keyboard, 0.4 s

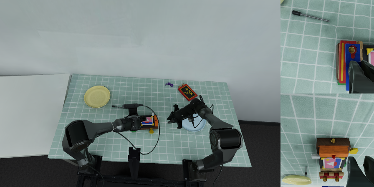R 204 921 381, -49 87 -4, 5 -1 -100, 15. L -18 907 391, -4 87 49, 100 1 6, 9. Camera 1025, 2 85 53, 100 -3 0

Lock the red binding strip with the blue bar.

L> a2 f6 x9
